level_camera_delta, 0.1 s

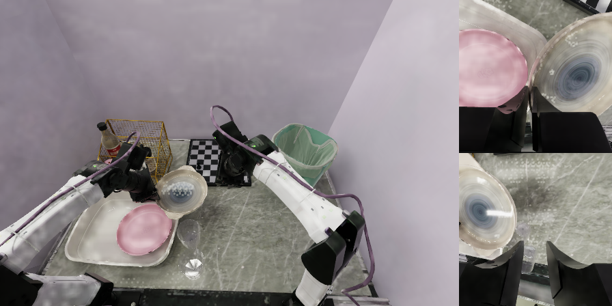R -3 550 402, -21 86 47, 97 25 -2, 31. L -245 619 391, 11 87 48, 90 -29 31, 6. Camera 803, 2 71 70, 100 -2 0

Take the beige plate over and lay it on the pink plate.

R501532469491494476503 L477485498512503486494
